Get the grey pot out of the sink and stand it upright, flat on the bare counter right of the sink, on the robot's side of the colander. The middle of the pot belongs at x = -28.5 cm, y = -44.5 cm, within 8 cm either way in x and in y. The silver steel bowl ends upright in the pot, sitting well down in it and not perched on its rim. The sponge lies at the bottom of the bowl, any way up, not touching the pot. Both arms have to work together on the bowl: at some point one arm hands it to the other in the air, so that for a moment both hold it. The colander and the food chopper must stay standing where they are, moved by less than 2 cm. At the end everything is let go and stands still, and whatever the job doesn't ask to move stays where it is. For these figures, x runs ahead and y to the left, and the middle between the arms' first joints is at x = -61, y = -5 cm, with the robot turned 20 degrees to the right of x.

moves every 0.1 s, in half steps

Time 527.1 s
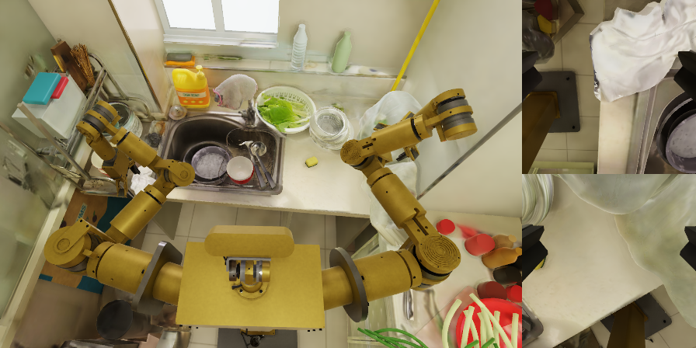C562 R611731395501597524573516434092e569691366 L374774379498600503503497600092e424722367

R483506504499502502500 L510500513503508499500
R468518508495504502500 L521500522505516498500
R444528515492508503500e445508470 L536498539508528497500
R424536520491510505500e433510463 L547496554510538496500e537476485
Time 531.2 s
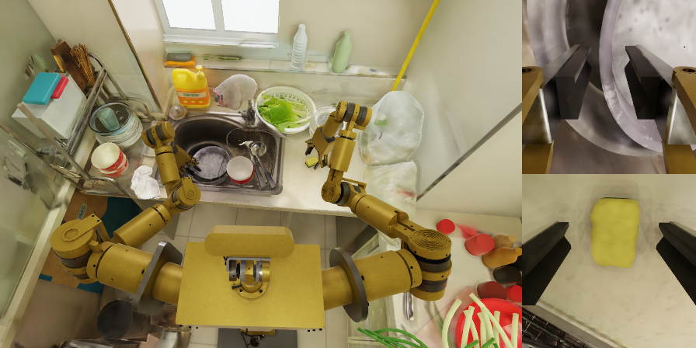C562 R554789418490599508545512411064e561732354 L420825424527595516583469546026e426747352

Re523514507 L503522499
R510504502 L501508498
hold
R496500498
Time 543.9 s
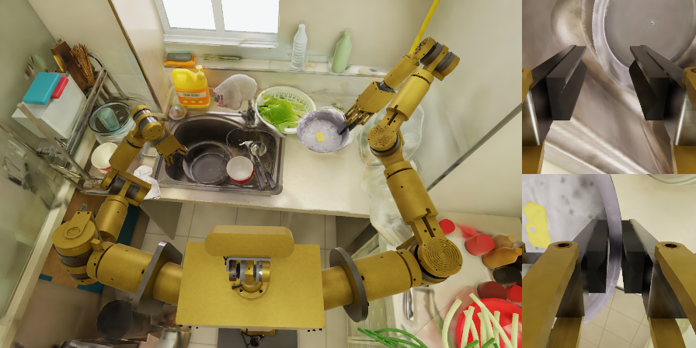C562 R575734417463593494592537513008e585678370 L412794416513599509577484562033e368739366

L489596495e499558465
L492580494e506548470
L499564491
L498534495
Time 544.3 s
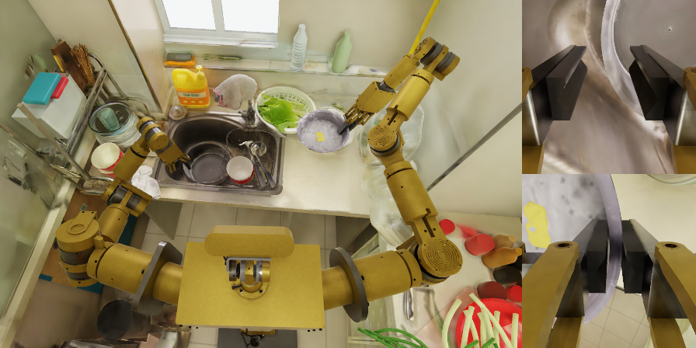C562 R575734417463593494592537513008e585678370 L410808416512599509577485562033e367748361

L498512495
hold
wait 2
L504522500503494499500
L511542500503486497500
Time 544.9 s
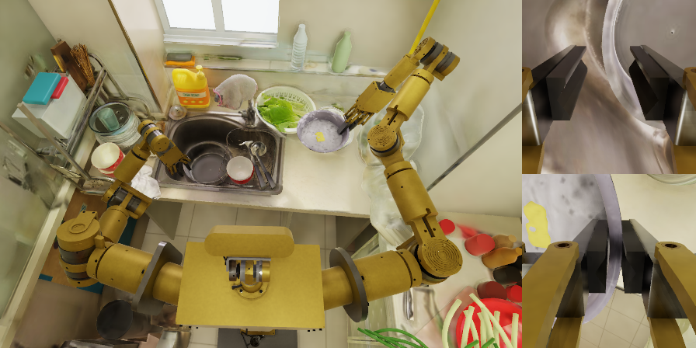C562 R575734417463593494592537513008e585678370 L411811416512599511575484565033e367750359

L510556496501488498500
L510558496501492498500
L508554497
L504550500
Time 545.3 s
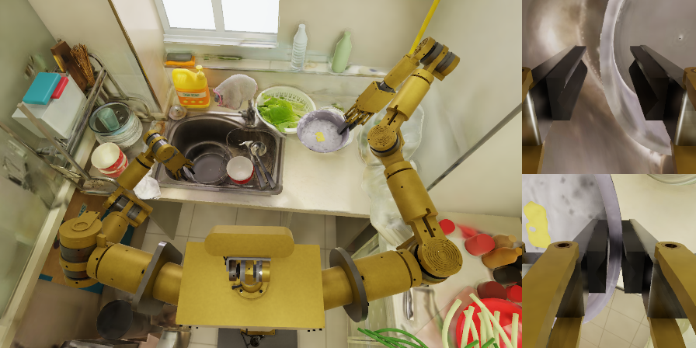C562 R575734417463593494592537513008e585678370 L413822417513598513571482568033e367755355

L504546502e513520484
L504544500e515520485
L508526497
L503508497
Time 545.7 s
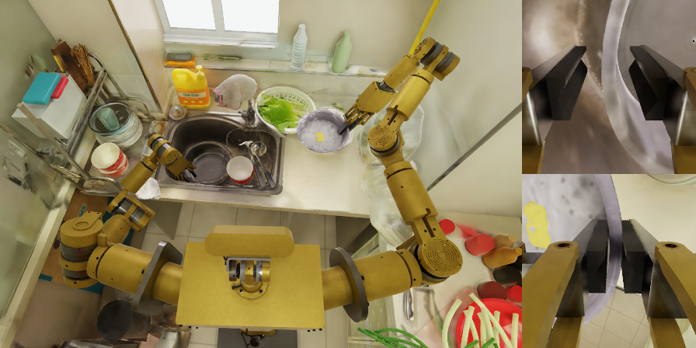C562 R575734417463593494592537513008e585678370 L413829417513598512571482568033e369758352

hold
hold
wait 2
L500500500500500500467
L500500500500500500467
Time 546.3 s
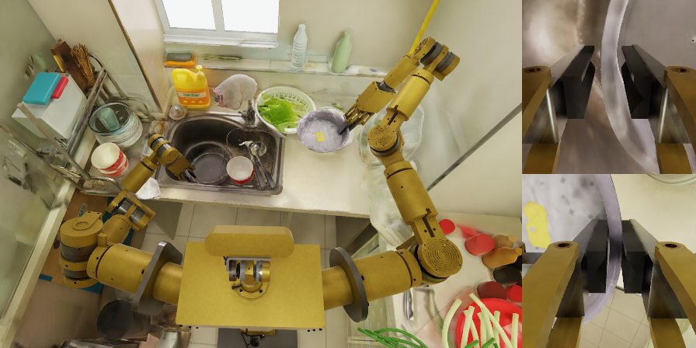C562 R575734417463593494592537513008e585678370 L414829417513598512571482568016e369758352

L500500500500500500480
L500502500500500500490
L500500500500500500490
L498500499500500500490
L497492501500494500490
L497482503500486500490
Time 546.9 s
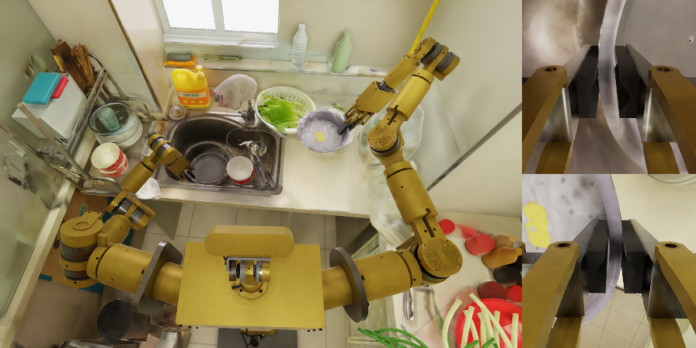C562 R575734417463593494592537513008e585678370 L413828417512598512569483570010e369758353

L495472507500482500490
L496466509501482498490
L495454511501486498490
L494444510502492501490
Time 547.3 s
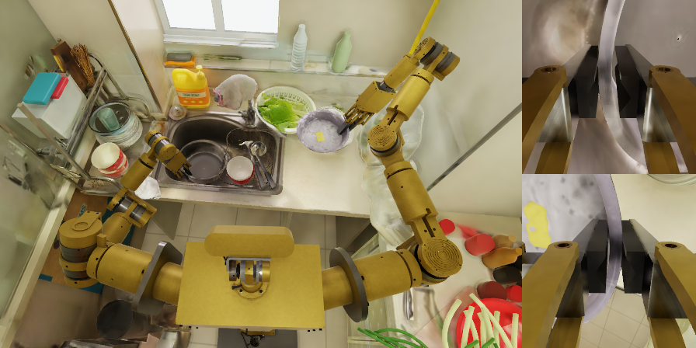C562 R575734417463593494592537513008e585678370 L411821418510599513560484578011e370756355

L495436511
L497436512503500499490
L500426511504500495490e514484519
L501416509507500494490e516484518
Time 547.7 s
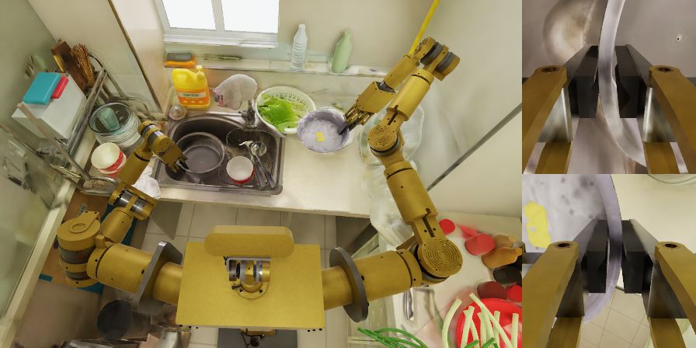C562 R575734417463593494592537513008e585678370 L410807419511598514559482579011e372751359

L508410508508500492490
L504406506509500495490
L503394508509500495490
L503386508509500493490
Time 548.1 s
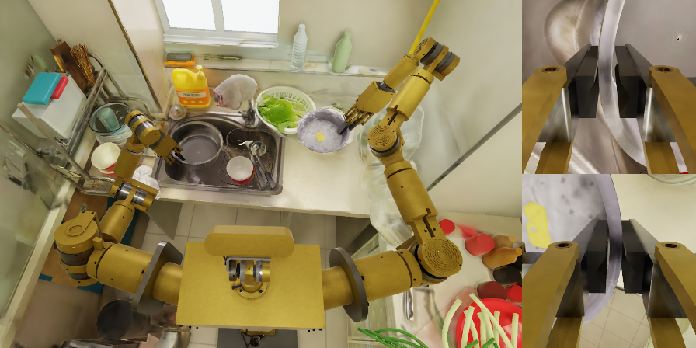C562 R575734417463593494592537513008e585678370 L410787419514597519558476578011e374745364

L507386494509504495490
L509392478506508496490e524450532
L511418474506510496490
L511442474503510497490
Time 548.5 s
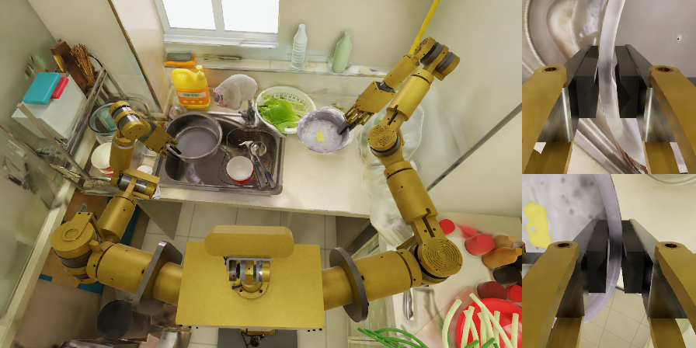C562 R575734417463593494592537513008e585678370 L411770415517596521561473574011e377737369

L506472485
L504488500e490490504
Le487496501
L495498502
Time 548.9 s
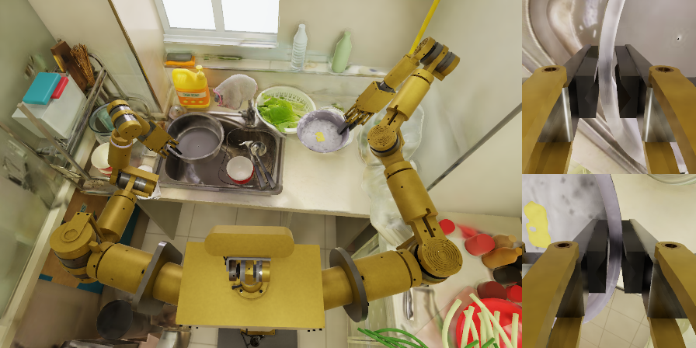C562 R575734417463593494592537513008e585678370 L412767412519596520563472572011e377735370

hold
hold
hold
L521500491500504500490
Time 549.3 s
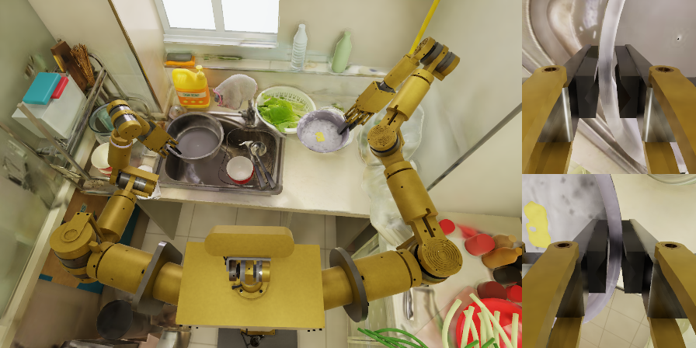C562 R575734417463593494592537513008e585678370 L412767413519596521563472572011e377735370

L542500483500506500490
L576500469500514500490
L598500457500518500490e539494501
L613500452500520500490e543490501
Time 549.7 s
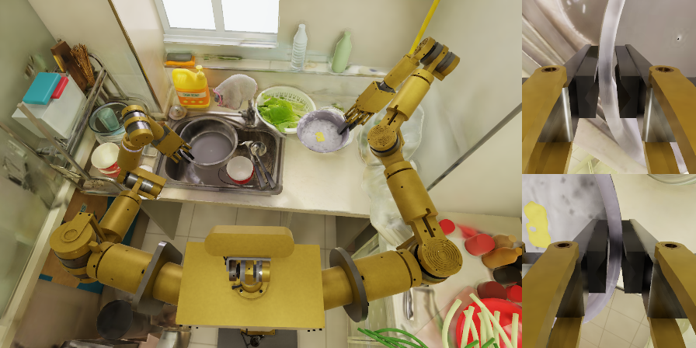C562 R575734417463593494592537513008e585678370 L426767407520596519568472568011e384734371

L608500454502520501490
L617500454502520501490
L621500455500520500490
L622498458500518500490e562476498
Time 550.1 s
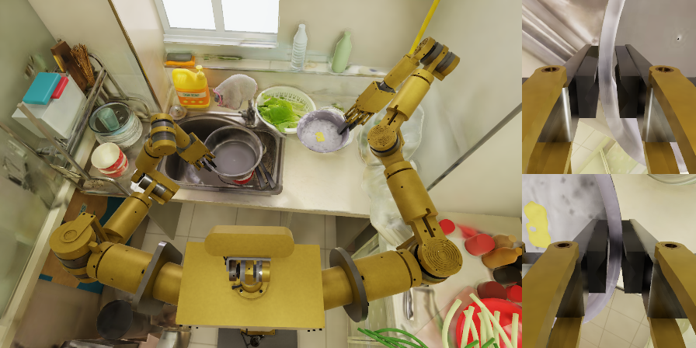C562 R575734417463593494592537513008e585678370 L449767398522596517577472557011e398733370

L621498460500516500490e557470498
L617496469500516500490
L621496471500516500490
L623496471500516500490
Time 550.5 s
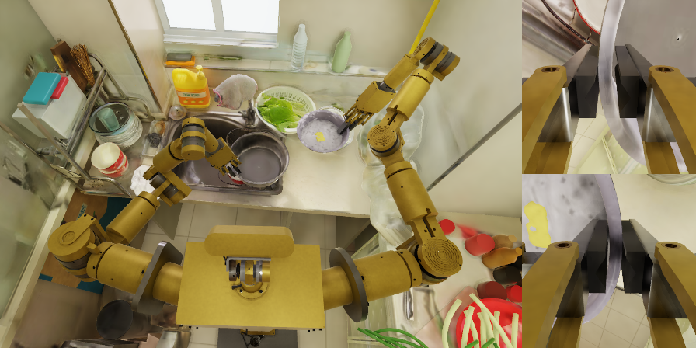C562 R575734417463593494592537513008e585678370 L478767390525596513583472548011e412725368

L624496474500516500490
L624494478502514501490
L623494480502514501490
L624494478500514500490e571428471
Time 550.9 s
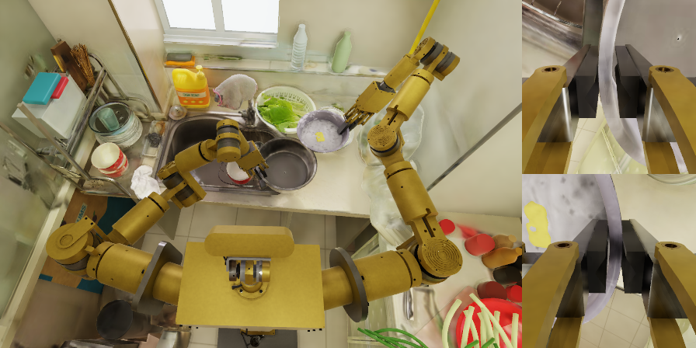C562 R575734417463593494592537513008e585678370 L503766386526596511588471539011e427714363

L622494478500512500490e556394476
L605498488502510501490
L589500500504508502490
L550520510506502502490
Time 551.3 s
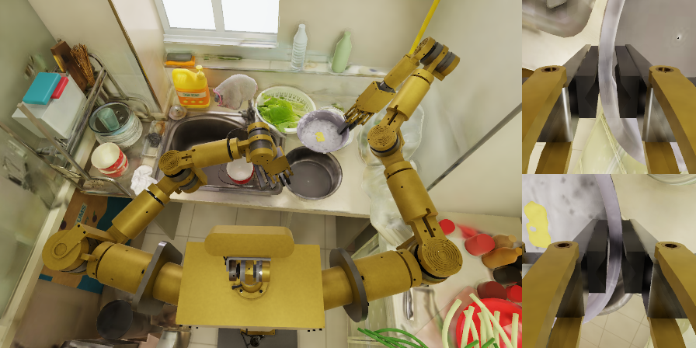C562 R575734417463593494592537513008e585678370 L525769380528596506591472531011e436693358

L523538527508498501490e517454479
L502542520
L497540507
L497532501
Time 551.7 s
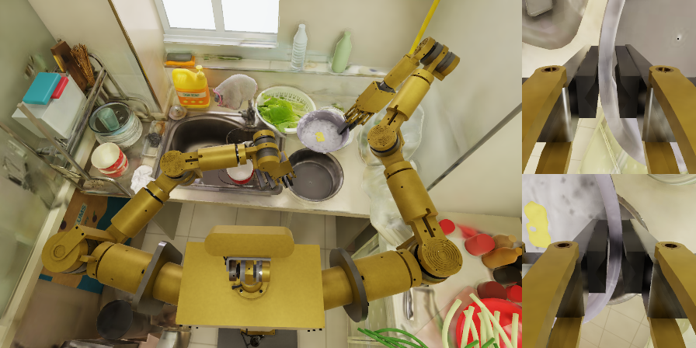C562 R575734417463593494592537513008e585678370 L526777382527596509591472530011e438690356

L498526499
L500514500
L500506500
hold
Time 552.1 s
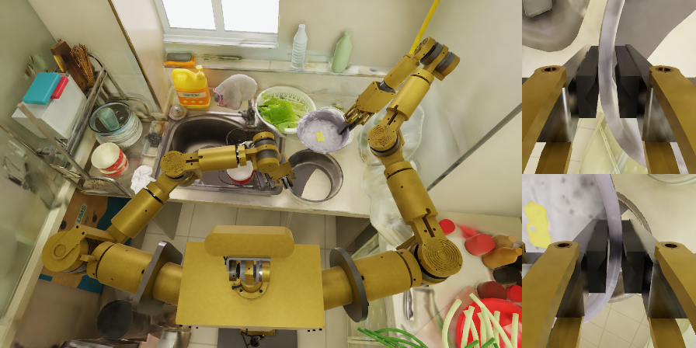C562 R575734417463593494592537513008e585678370 L527778383527596509591471531011e437691356

hold
L498502499500500500519
L498502499500500500519
L498502499500500500517
hold
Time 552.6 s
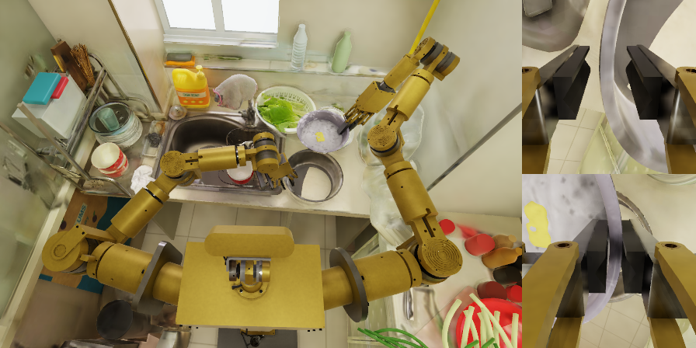C562 R575734417463593494592537513008e585678370 L527779382527596509591471531028e437691356

hold
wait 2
L494478500
L488458497
R497514486 L476428496
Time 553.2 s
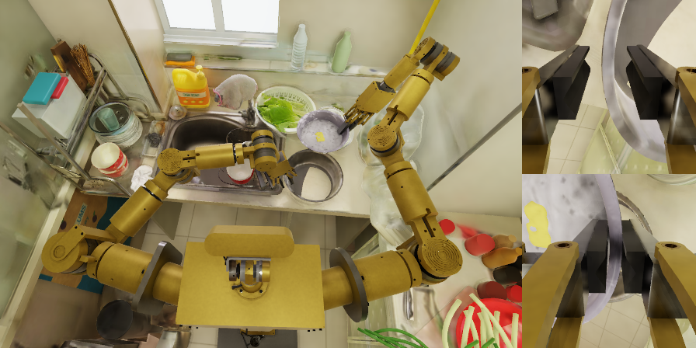C562 R575733416463593495592538514008e584679370 L524773382527596509591472531028e434688358

R495526472 L464406493
R488548451 L432414495
R484562435 L406432495
R481570427 L394448499
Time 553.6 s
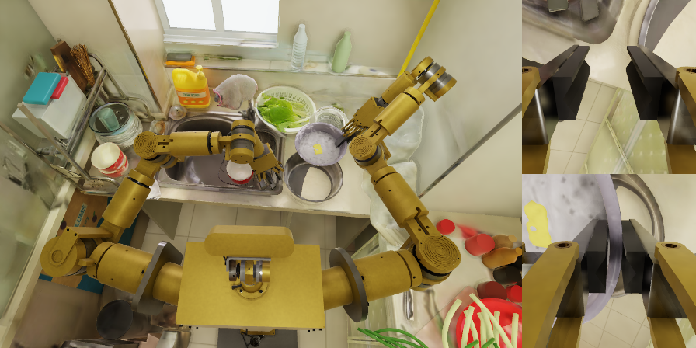C562 R573740407462592495591538514008e575689369 L512760380527596509591472531028e422679364

R481572427e425556471 L394458499e398502546
R487556443e434526470 L418470500e425514534
R481536457 L445482496
R490518478 L472490499
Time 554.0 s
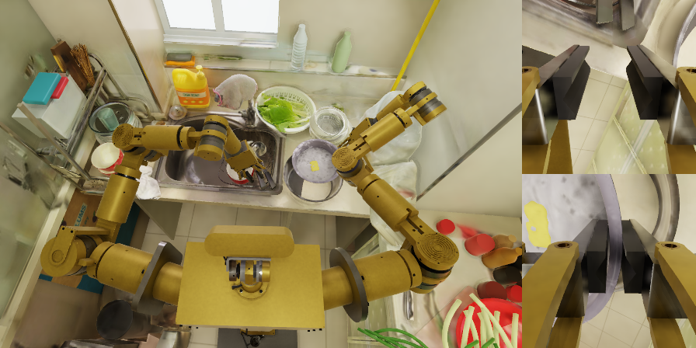C562 R571751396463593495592538514008e564698364 L495753378527596509591472531028e406679371

R496506494 L490496502
hold
hold
hold
R497520501
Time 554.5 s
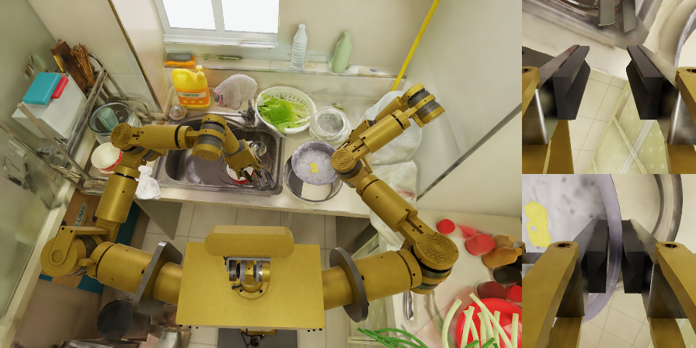C562 R570753395463593495592538514008e563700364 L494753379527596509591471531028e404679372

R497538501
R496554498
R494564500
R493564497
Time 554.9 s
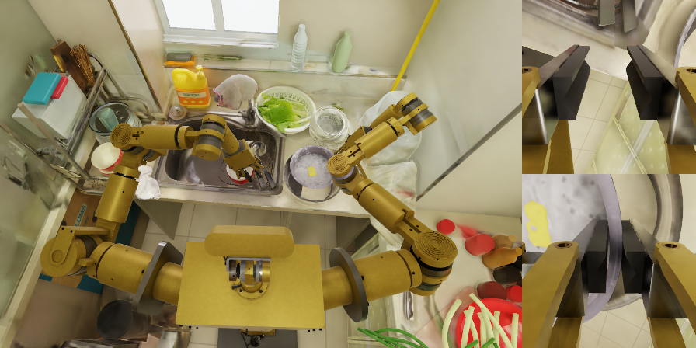C562 R570764396463593495592537514008e561707362 L494753379527596509591471531028e404679372

R493560495
R495546496
R497536497
R498526499e507534499
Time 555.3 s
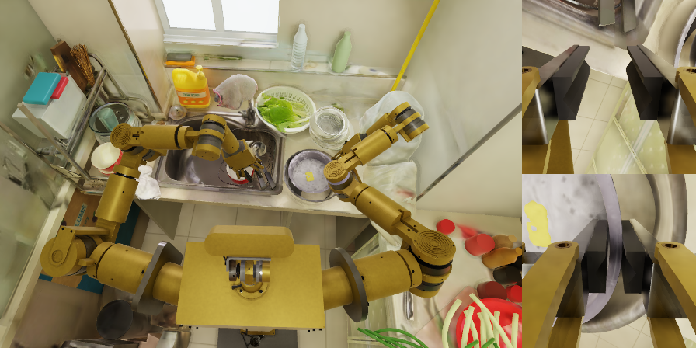C562 R568773395462592495591538514008e560713361 L494753379527596509591471531028e404679372

R498520499e509534499
R505516498
R503506499
hold
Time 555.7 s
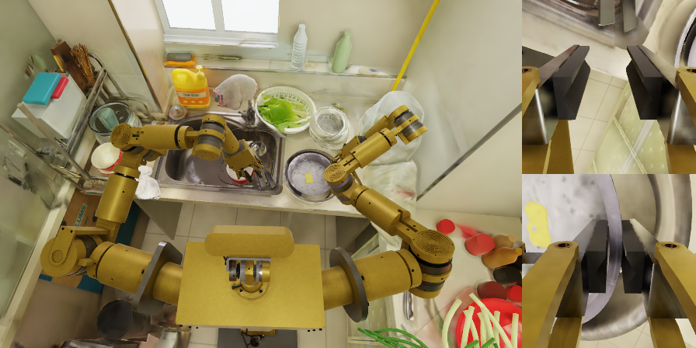C562 R568775395462592494591538514008e561717360 L494753379527596509591471531028e404679372

hold
R500500500500500500516
R500500500500500500516
R500500500500500500514
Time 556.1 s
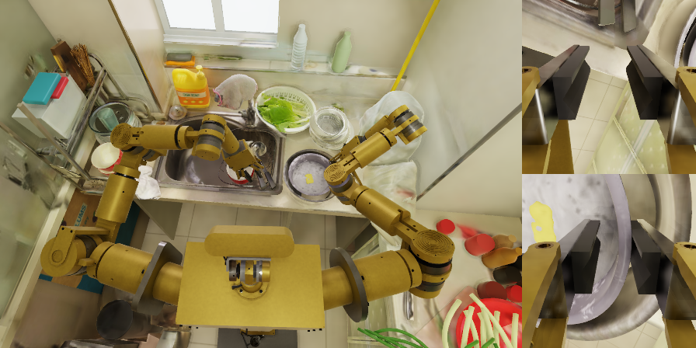C562 R568775395462592494591538514021e561717360 L494753379527596509591471531028e404679372

hold
hold
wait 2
R506482500
R513464501
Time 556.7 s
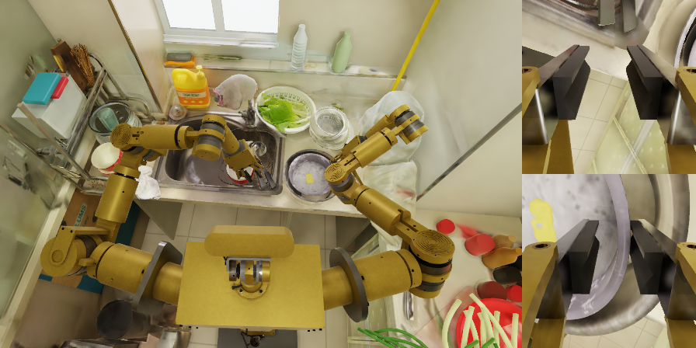C562 R569774394462592494591538513022e562716361 L494753379527596509591471531028e404679372

R517450505
R519444506
R525426508
R529412508
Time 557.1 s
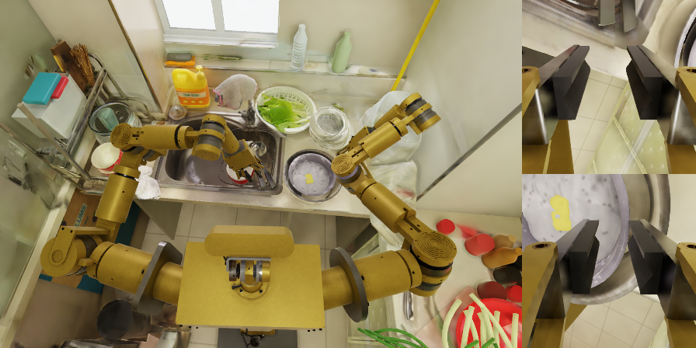C562 R573760395462592493591538513022e566707365 L494753379527596509591471531028e404679372

R527424509e516416513
R522442509e505420504
R503464503
R499488502
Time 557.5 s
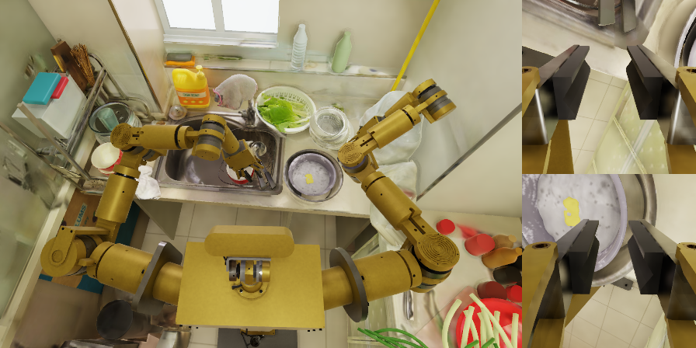C562 R577750396463593495592538514022e568695366 L494753379527596509591471531028e404679372

hold
hold
hold
hold
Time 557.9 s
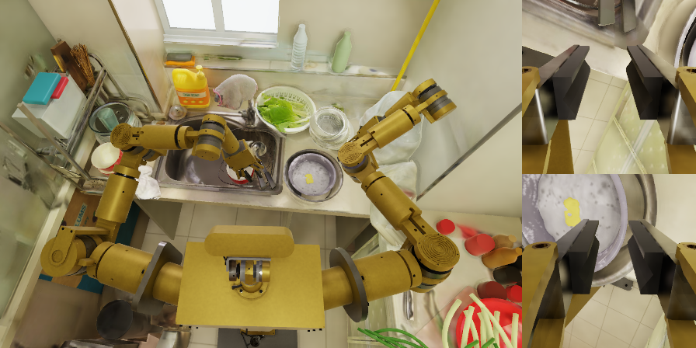C562 R577750396463593495592538514022e568695366 L494753379527596509591471531028e404679372

hold
hold
hold
hold
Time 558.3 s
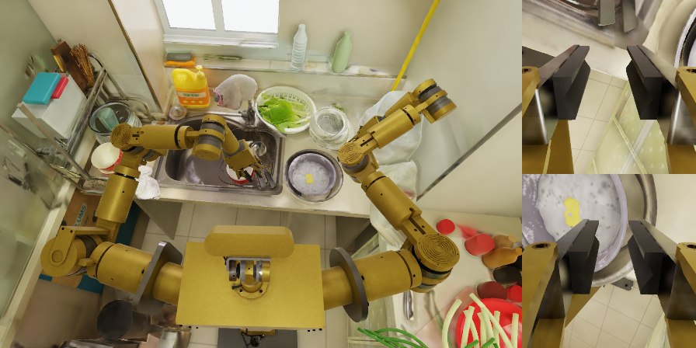C562 R577750396463593495592538514022e568695366 L494753379527596509591471531028e404679372

hold
hold
hold
hold
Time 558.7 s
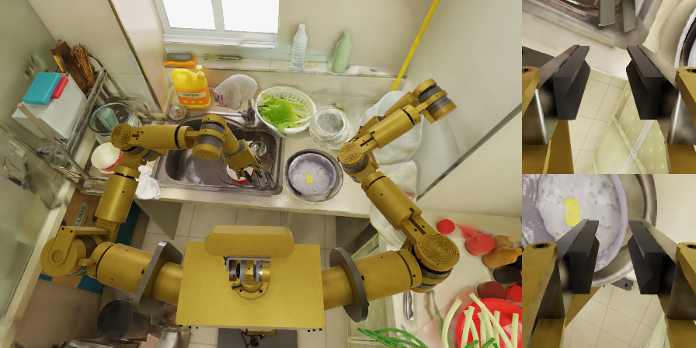C562 R577750396463593495592538514022e568695366 L494753379527596509591471531028e404679372

done
